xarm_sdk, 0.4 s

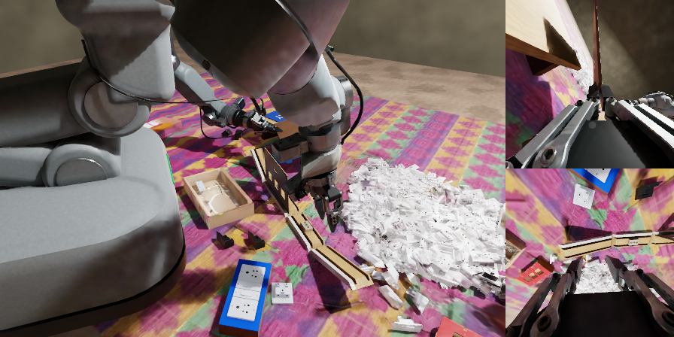R 343 -294 173, 21 0 -98, 0 100 0, 45. L 451 228 152, 62 -79 -4, -31 -29 90, 4. Camera -5 -793 663, 28 81 -51, 95 -32 0
right.set_servo_cartesian([343.4, -294.0, 172.9, -179.8, 11.8, 179.8])
right.set_gripper_position(380)
left.set_servo_cartesian([450.7, 228.3, 152.2, 92.8, -25.0, 36.9])
left.set_gripper_position(34)

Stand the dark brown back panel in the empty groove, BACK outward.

right.set_servo_cartesian([343.6, -294.1, 172.7, -179.7, 12.0, 179.8])
right.set_gripper_position(382)
left.set_servo_cartesian([447.0, 216.7, 153.8, 96.6, -34.1, 27.5])
left.set_gripper_position(0)
